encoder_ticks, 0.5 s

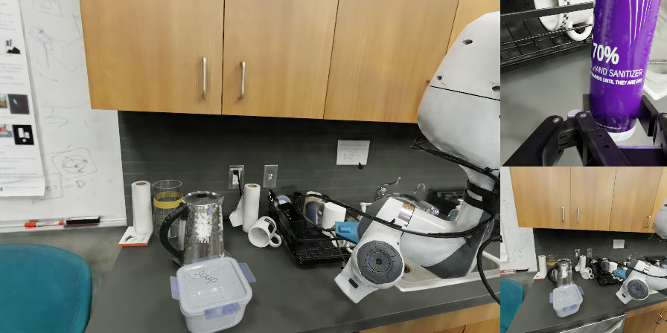R joints -128 -1 132 -165 -106 130 -29, 361 -118 226, 40 -72 -57, -79 -59 20, 47. Camera 55 516 670, 80 -54 -26, -55 -84 6
588,2037,3545,174,845,3524,1721,47

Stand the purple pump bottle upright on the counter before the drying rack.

723,1661,3701,243,983,3410,2144,6
